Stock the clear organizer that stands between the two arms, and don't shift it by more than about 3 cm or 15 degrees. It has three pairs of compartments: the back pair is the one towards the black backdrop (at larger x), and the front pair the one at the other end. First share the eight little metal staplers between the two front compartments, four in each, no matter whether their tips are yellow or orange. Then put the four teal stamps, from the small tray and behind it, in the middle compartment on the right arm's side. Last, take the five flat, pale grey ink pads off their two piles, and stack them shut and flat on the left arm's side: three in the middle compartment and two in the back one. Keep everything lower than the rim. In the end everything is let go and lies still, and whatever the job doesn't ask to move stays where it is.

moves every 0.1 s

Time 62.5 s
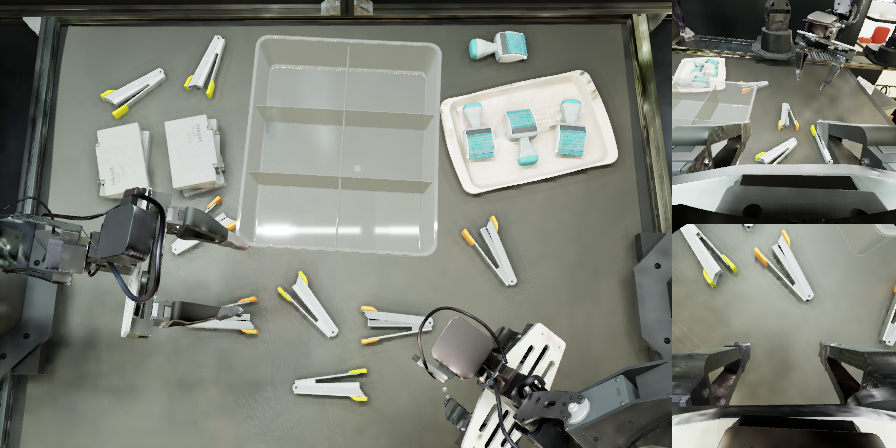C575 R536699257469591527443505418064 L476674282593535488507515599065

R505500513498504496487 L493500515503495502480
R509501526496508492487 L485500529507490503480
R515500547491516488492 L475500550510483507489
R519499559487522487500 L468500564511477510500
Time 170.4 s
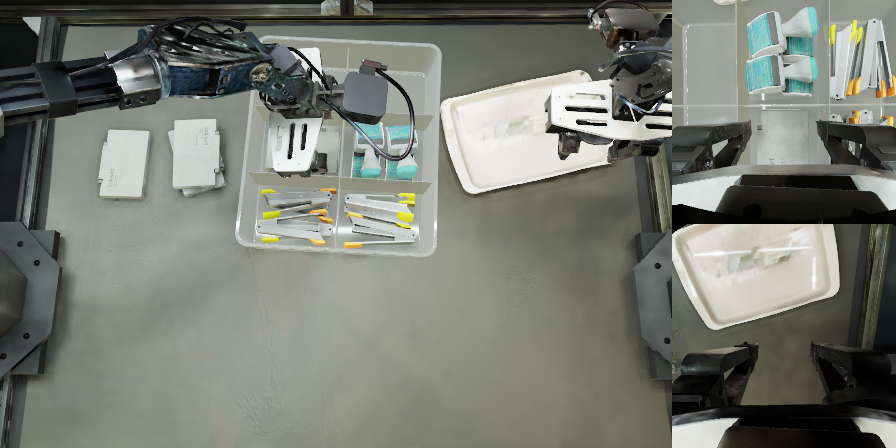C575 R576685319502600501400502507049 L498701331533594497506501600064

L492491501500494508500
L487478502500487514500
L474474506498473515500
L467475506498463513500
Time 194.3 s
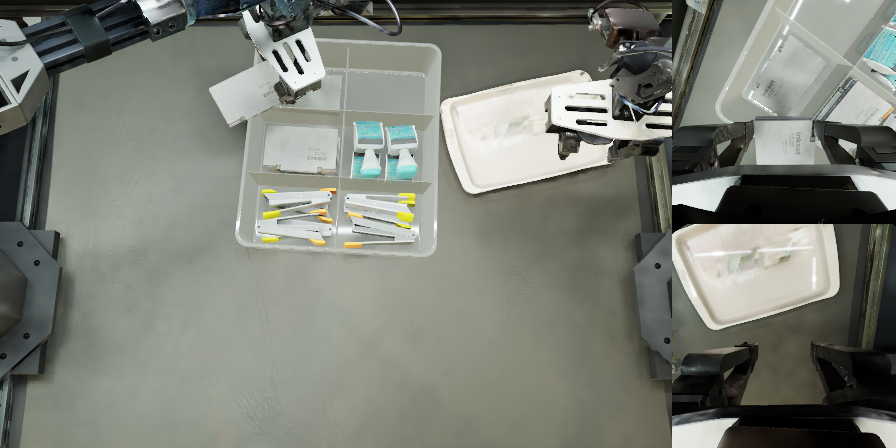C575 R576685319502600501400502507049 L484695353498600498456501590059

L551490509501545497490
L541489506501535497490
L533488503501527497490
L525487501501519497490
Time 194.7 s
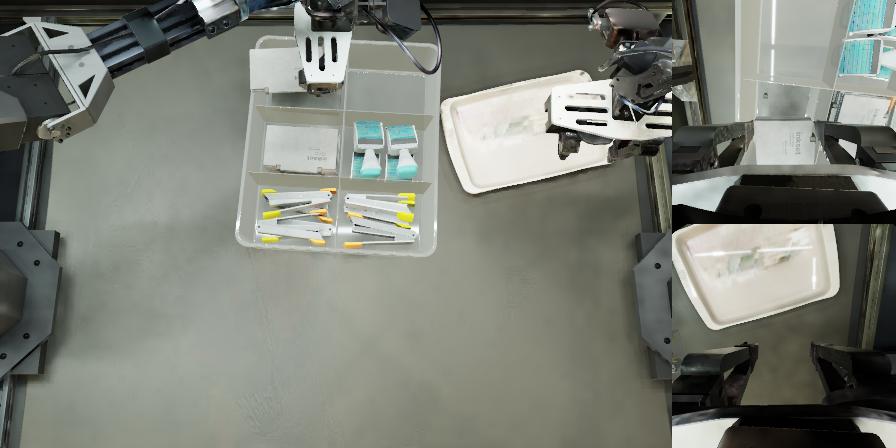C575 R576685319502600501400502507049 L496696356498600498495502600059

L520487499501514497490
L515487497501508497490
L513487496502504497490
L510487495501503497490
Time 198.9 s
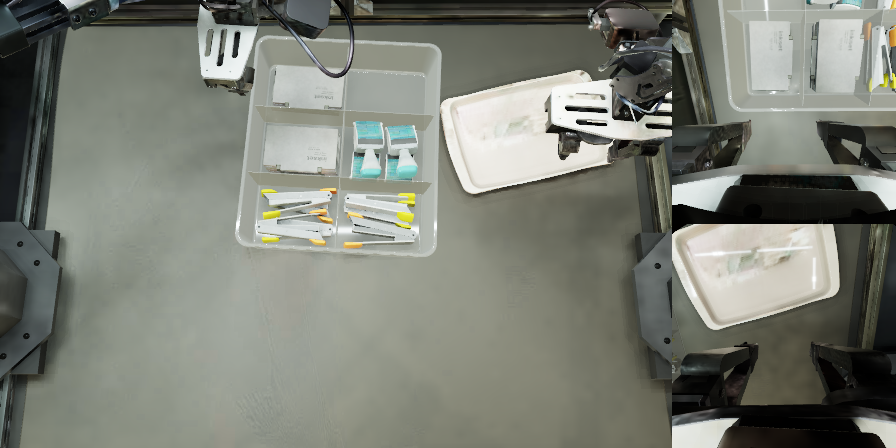C575 R576685319502600501400502507049 L470685352507600499505501600064

L442501496501500507500
L456501496501500505500
L471502497500500504500
L480501498
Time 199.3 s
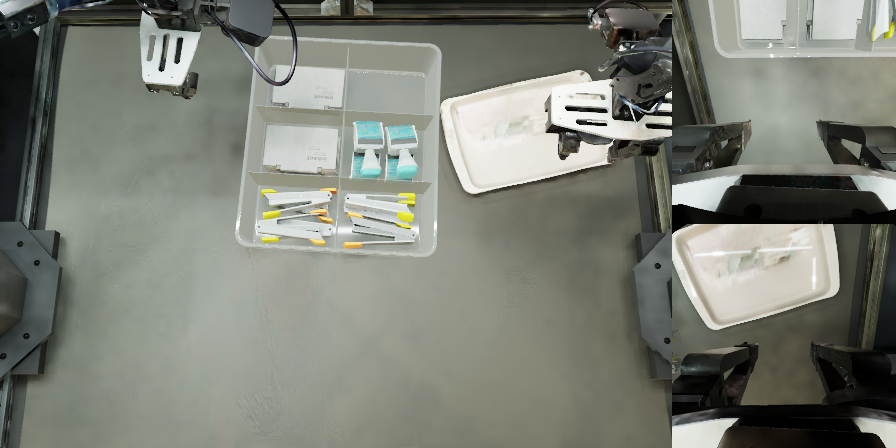C575 R576685319502600501400502507049 L455684351502600500505500600064

L489502499
L495501500
L497503501
L499502501
L498502501
L498502501
L499501501
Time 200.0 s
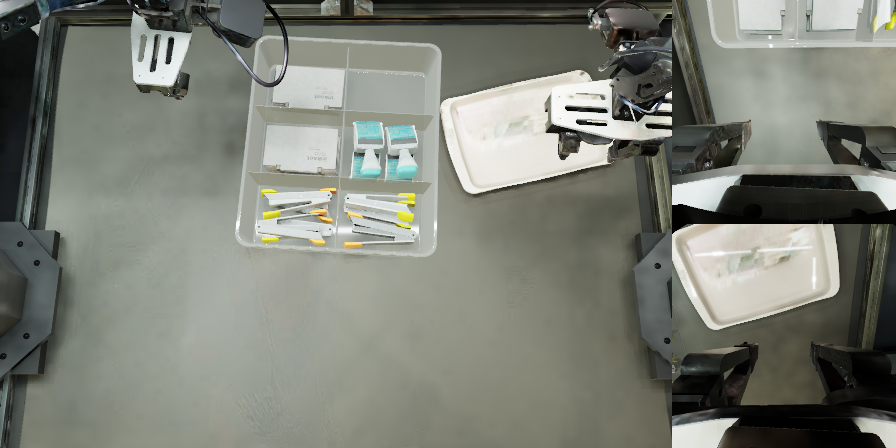C575 R576685319502600501400502507049 L453684351501600500505500600064

hold
hold
hold
hold
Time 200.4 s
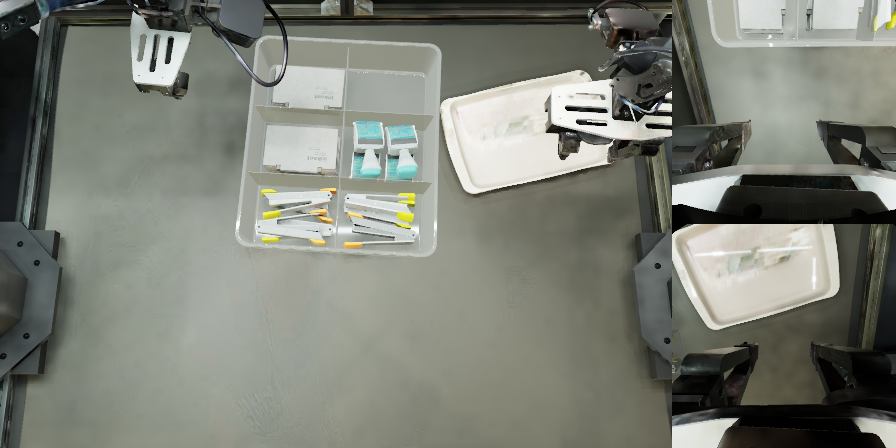C575 R576685319502600501400502507049 L453684351501600500505500600064

L500502499
hold
L500502499
hold
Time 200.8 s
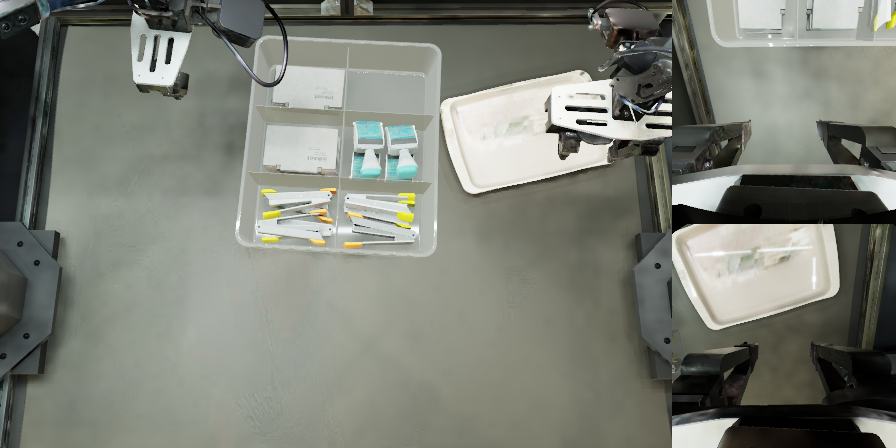C575 R576685319502600501400502507049 L453685351501600500505500600064

hold
hold
hold
hold
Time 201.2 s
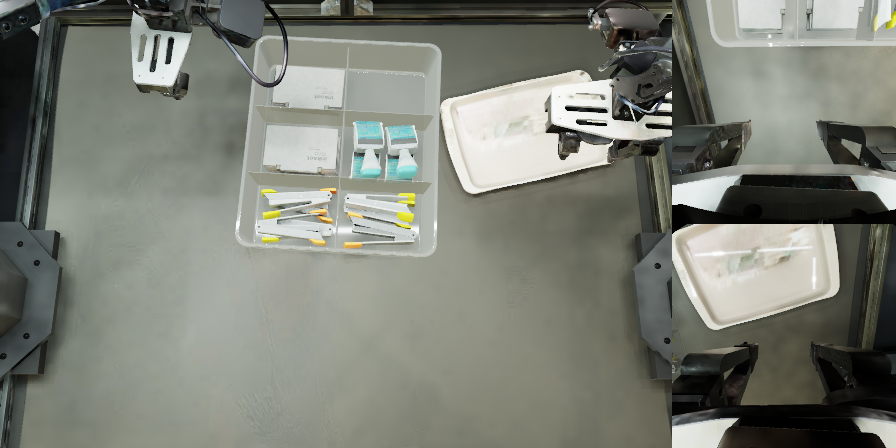C575 R576685319502600501400502507049 L453685351500600500505500600064

done
